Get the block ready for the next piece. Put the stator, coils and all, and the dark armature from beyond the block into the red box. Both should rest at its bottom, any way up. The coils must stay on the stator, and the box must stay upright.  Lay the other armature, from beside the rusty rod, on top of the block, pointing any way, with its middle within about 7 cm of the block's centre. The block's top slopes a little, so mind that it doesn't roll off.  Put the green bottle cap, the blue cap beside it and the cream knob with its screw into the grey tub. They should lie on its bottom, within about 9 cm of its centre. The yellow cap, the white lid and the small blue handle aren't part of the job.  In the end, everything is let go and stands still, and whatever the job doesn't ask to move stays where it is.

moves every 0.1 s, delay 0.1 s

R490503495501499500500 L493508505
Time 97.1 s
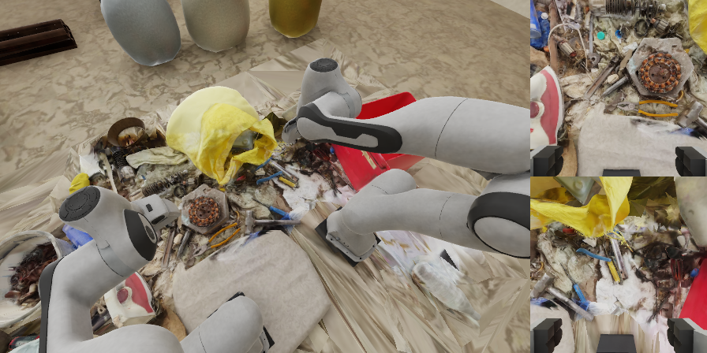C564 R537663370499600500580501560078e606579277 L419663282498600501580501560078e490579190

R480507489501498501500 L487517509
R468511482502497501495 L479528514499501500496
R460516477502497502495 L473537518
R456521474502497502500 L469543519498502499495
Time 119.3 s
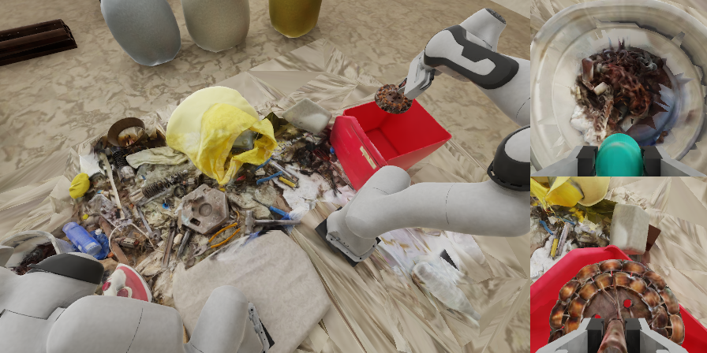C564 R632650416469594513541501591015e628585291 L279702254485599503519500598030e400617236

R497499500
R498498501
R499498501
R499498501
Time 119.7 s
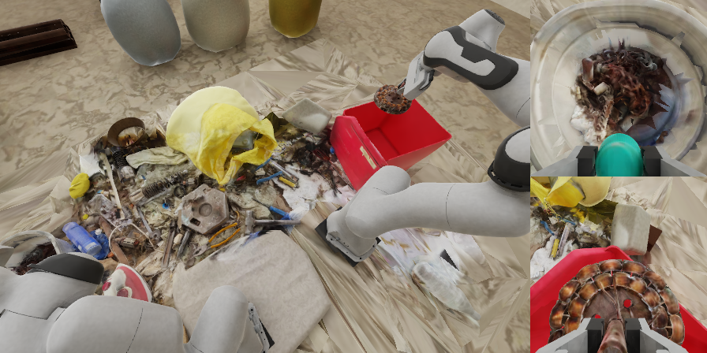C564 R631650416469594513541501591015e629585291 L279702254485599503519500598030e400617236

hold
hold
hold
hold
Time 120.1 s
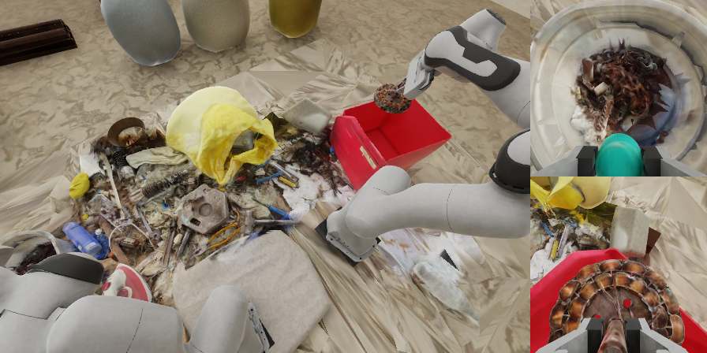C564 R631650416468594514541500591015e629585291 L279702254485599503519500598030e400617236

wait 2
R501510500499500499490
R502521501499499499490
R503534501500498499490
R504545502499497499490
R505552503499495499490
R505554504499495498490
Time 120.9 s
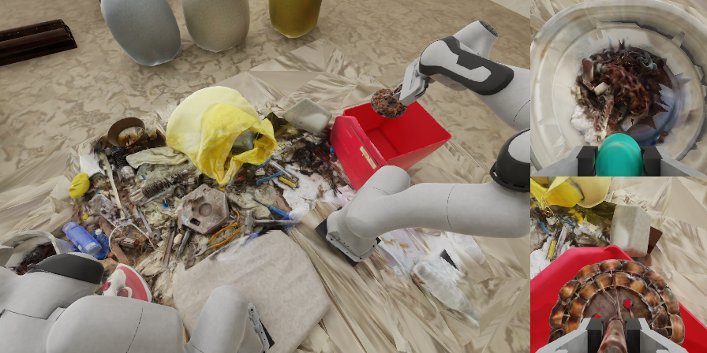C564 R631659415466593515540500592015e631586292 L279702254485599503519500598030e400617236

R505553505499495497490 L498503502501497501490
R505552505499495496490 L496506503502494501490
R505551505499495495490 L492511507504488502490
R506551504498496495490 L488516510506483503490
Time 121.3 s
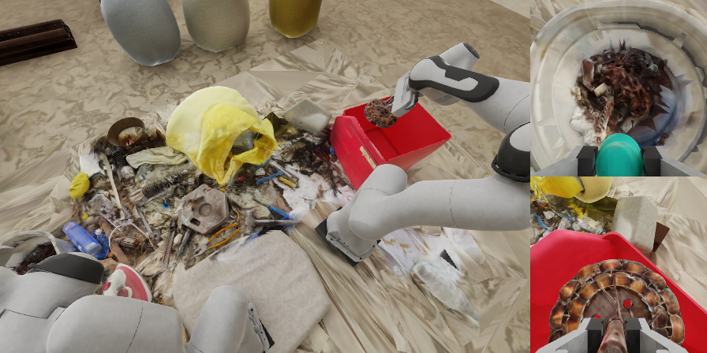C564 R631674416463592515538500593015e635588296 L279703254484599503516500599030e400618237

R506551503498497494490 L485518513508480503490
R506551502498497494490 L483520515509478503490
R506551501498497494490 L481519515509478504490
R506550500498497494490 L479519515509477504490
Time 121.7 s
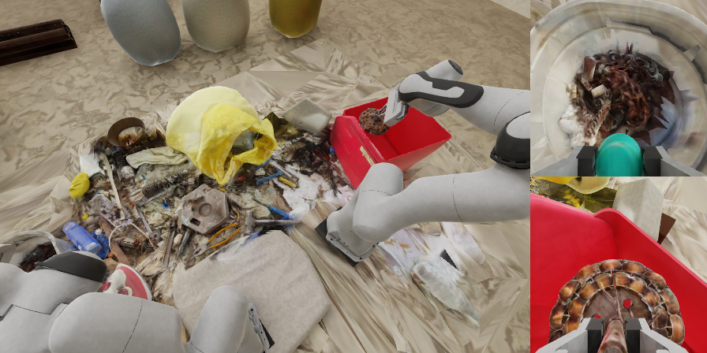C564 R631689417463592515538501593015e638591303 L276710256480598505497495600030e398622238

R506550500499497494490 L480519514510477504490
R505549500499497495490 L480519513510477504490
R505549500499497495490 L481520512509480504490
R504549500500497496490 L482520511508483504490
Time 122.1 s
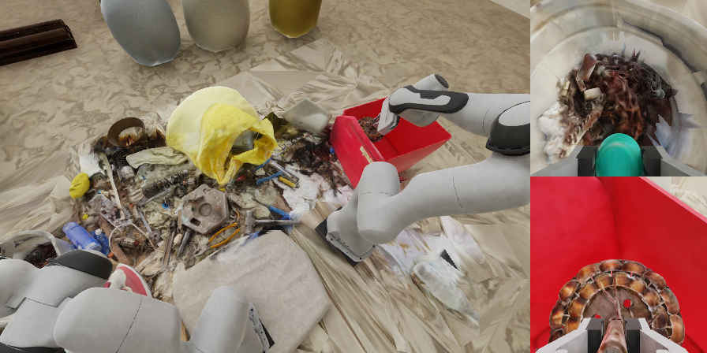C564 R631704417465593514537501593015e642595310 L273716259475597507477487597030e396629240

R504549500500497496490 L484525510506488503490
R504549500499498496490 L485529510505492502490
R505548501499499496490 L487533508504495501490
R507547502499499496490 L488535507504496501490
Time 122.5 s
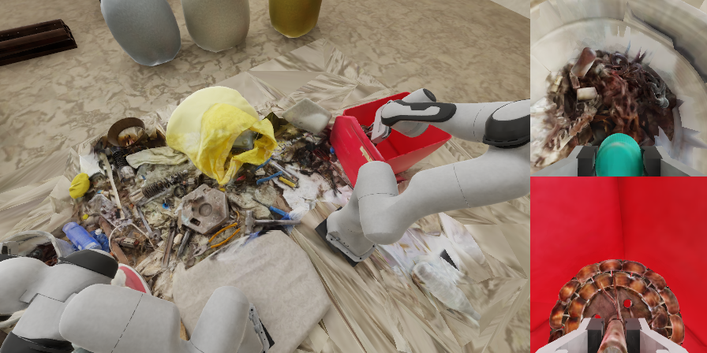C564 R630717416464592514536500593015e647601315 L271723261473596507471485594030e395635241

R508543503499499495490 L489534505504496501490
R509539504499499495490 L490531504504497501490
R510532503499499494490 L491527503504497501490
R510527502499499494490 L492523503504497501490
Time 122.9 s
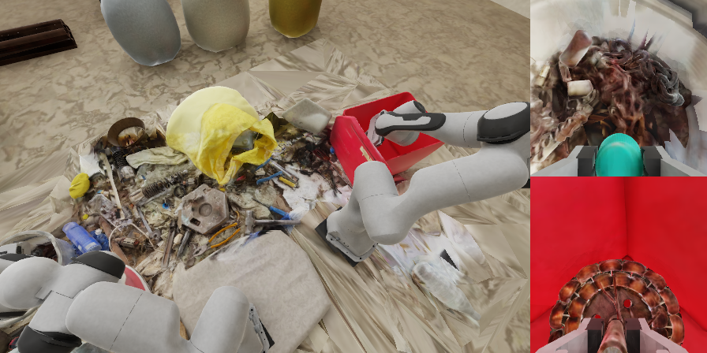C564 R629731416462592513536501593015e652609321 L270734262473596506471486594030e393644241

R510523501499499493490 L493520504505496501490
R510519500499499493490 L493518504505496501490
R509512499499499493490 L493513504505496500490
R509507499499498493490 L493511504505496500490
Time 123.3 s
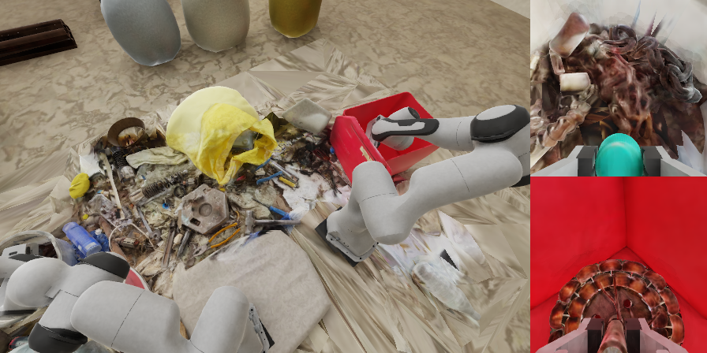C564 R630741417461591514537501593015e655616325 L271742263472596506471486595030e393650241

R509504498499498492490 L494510504505496500490
R510502498499498492490 L494509504505497500490
R510501497499498492490 L495508503505497500490
R511503496499498492490 L494508503505497500490
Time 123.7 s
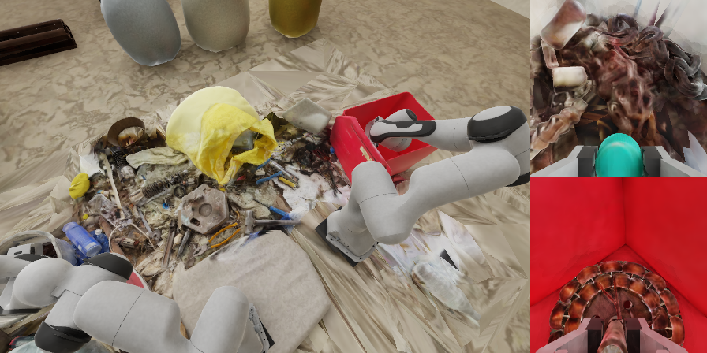C564 R629743418461591514537501593015e656618327 L271745263472596506471486595030e393653241

R512504496499498492490 L494508503505496500490
R512504495499498492490 L494505502505496501490
R513505495499498493490 L494505502505496500490
R514506494499498493490 L494504502505497500490
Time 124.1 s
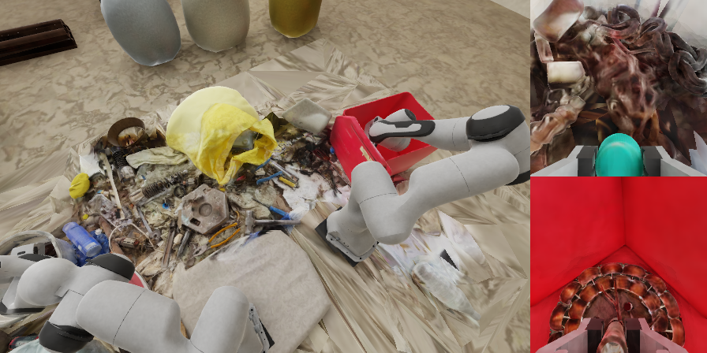C564 R628743418462591514537501593015e656618328 L271747264472596506471486595030e393656241

R514506494499498493490 L494502502505497500490
R514506494499498493490 L494501502505497500490
R515505494499498493490 L494500501505496500490
R515505494499498493490 L495499501505496500490
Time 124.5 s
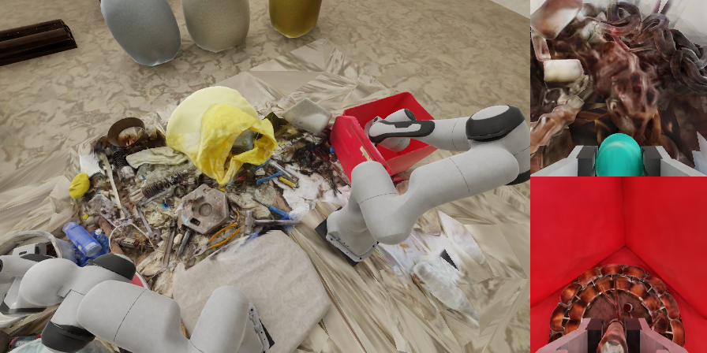C564 R628743418462591514537501593015e656618328 L271748264472596506471486595030e393657241

R515505494499498493490 L495498501505496500490
R515505494498499493490 L495498501505497500490
R515504494498499494490 L496499501504497500490
R515504494498499495490 L497500501503498500490
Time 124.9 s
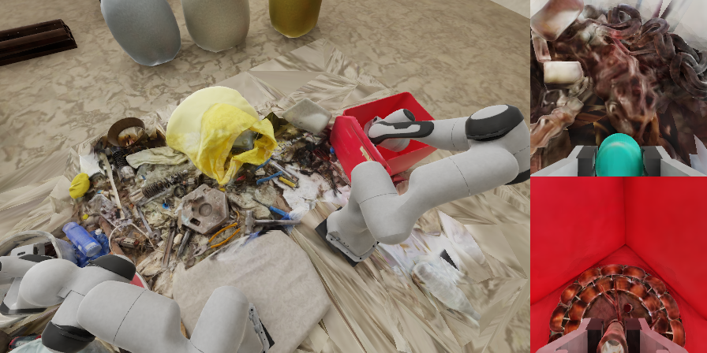C564 R628743418463592514536500593015e655618328 L270748264471596507469484594030e392657240

R515504494498499495490 L499501501
R515504494499499495490 L500501502
R515504494499499495490 L501500502
R515504494499499495490
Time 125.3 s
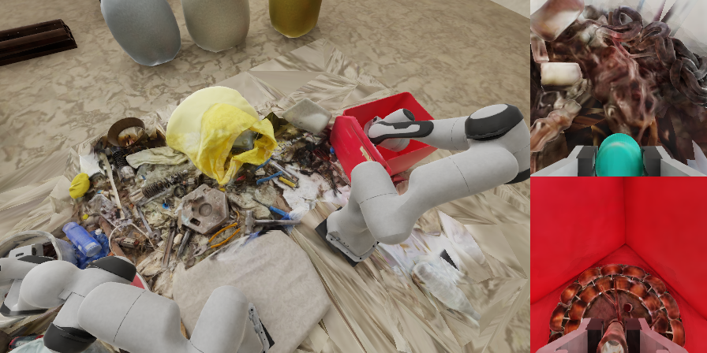C564 R628744418464592514536500593015e655618328 L269748264471595509468481593030e392659240

R515503494499499495490
R515503494499499495490
R515503494499499495528 L501499499500500499514
R515503494499499495528 L501499499500500499510
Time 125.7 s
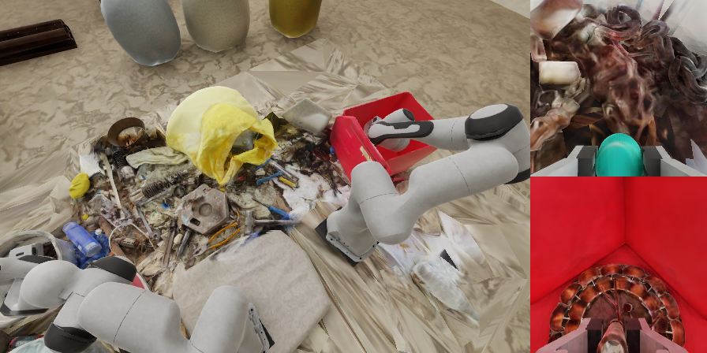C564 R628744418464592514536500593016e655618328 L269748264471595509468481593030e392659240

R514503494498499496526 L501499499500500499510
R505504491497498497505
R495503490497498499500
R492502491497497500500
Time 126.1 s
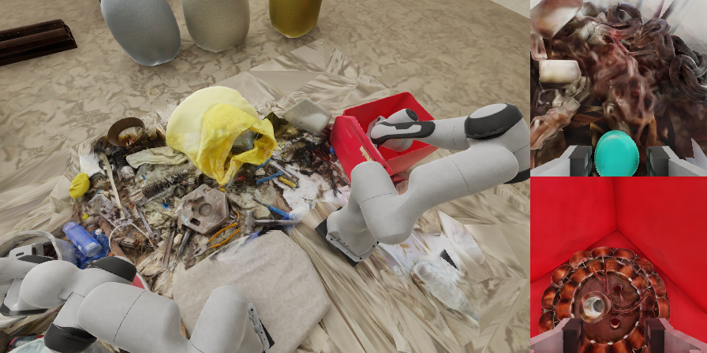C564 R634744419468594515537498593043e655617329 L269748264472596509467482593039e392659240

R492501492
R494500493
R497499494
R499499496 L500498500
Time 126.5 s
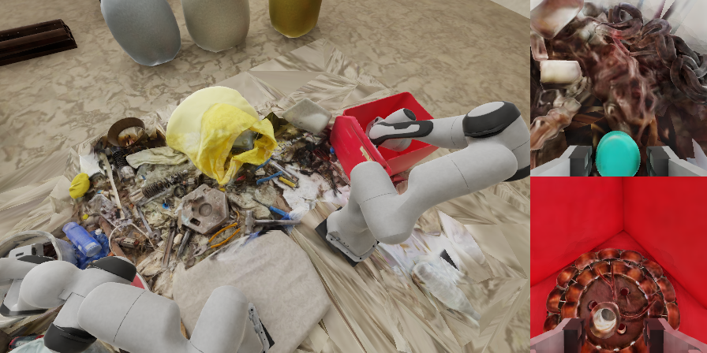C564 R632745417468594512535500594043e654617330 L269748264472596509467482593039e392659240

R500499497 L500496500
R500493498 L499485499
R500487499 L498473497
R500473499 L498455496
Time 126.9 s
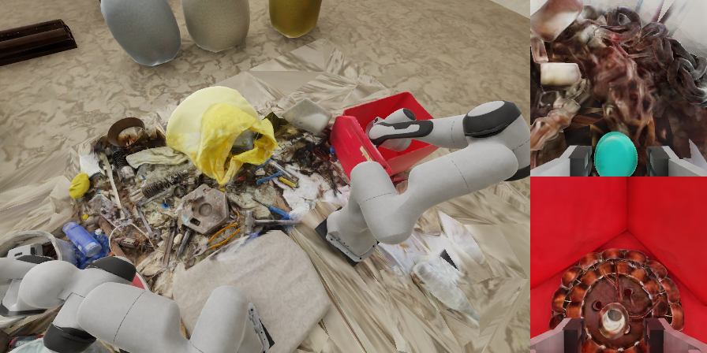C564 R632744417468594511534500594043e653615329 L268746264471595509467481593039e392656240

R500461500 L500441494
R499451500 L505430495
R499447499 L510424496
R499439498 L518426501497501498506
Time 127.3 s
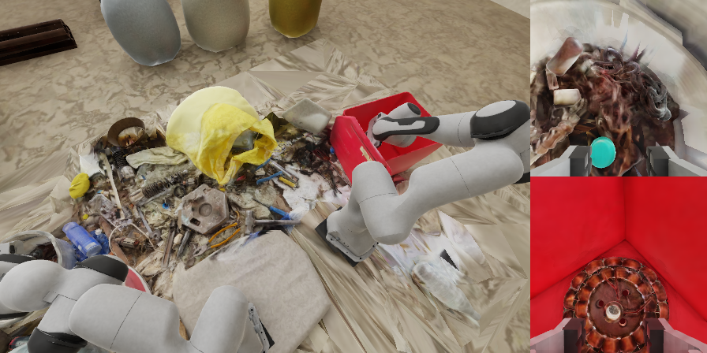C564 R632733417468594511534500594043e652609323 L265726264470595511467478592039e393645240

R499433498 L525430505497502498506
R499434498 L531451510496502497506
R500439498 L535471511496502496500
R500444499 L536486511495502495500
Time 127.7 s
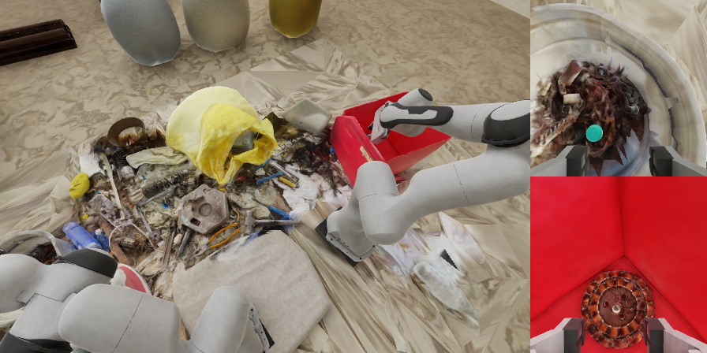C564 R632714417468594511535501594043e647601315 L269706268471595513467478592043e397630241

R500459500 L530497505495501496500
R501458501 L529501505495501496500
R501456502503501502500 L529502506495500496500
R502449503503501502500 L530501509495500496500
